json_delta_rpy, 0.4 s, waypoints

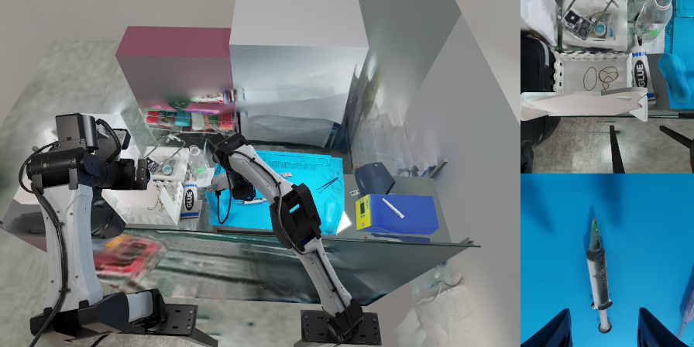R 368 20 65, 5 -17 -98, 99 12 3, 44. L 272 296 309, 48 1 -88, 2 -100 0, 98. Camera -99 -42 938, 53 3 -85, 4 -100 -1

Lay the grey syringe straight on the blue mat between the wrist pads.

{"right": {"position": {"x": -3.7, "y": 4.6, "z": -13.0}, "rotation": {"roll": -0.2, "pitch": 1.7, "yaw": 1.8}, "grip": 0.44}}
